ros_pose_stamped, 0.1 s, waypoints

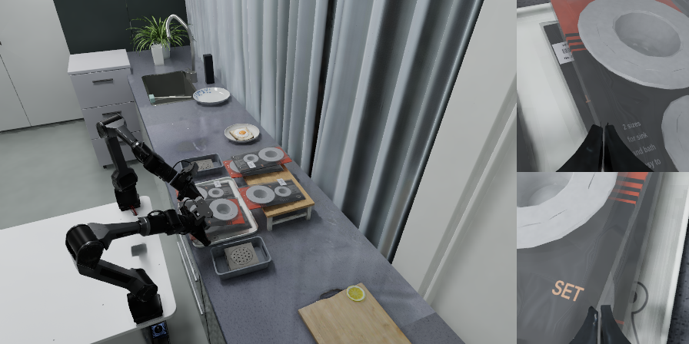R 250 -164 81, 59 40 -70, 26 -92 -30, 0. L 266 -17 97, 63 -40 -67, -40 -90 17, 0. Camera 84 -1063 977, 31 75 -59, 92 -38 0
right_pose: {position: {x: 0.2499, y: -0.1639, z: 0.0812}, orientation: {x: -0.919, y: -0.072, z: -0.338, w: 0.191}}
right_gripper: {position: 0.0000}
left_pose: {position: {x: 0.2662, y: -0.0165, z: 0.0972}, orientation: {x: 0.900, y: -0.155, z: 0.375, w: 0.160}}
left_gripper: {position: 0.0000}

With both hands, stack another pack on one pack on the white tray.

right_pose: {position: {x: 0.2906, y: -0.1699, z: 0.0612}, orientation: {x: -0.921, y: -0.070, z: -0.341, w: 0.173}}
left_pose: {position: {x: 0.3043, y: -0.0160, z: 0.0722}, orientation: {x: 0.898, y: -0.161, z: 0.389, w: 0.125}}
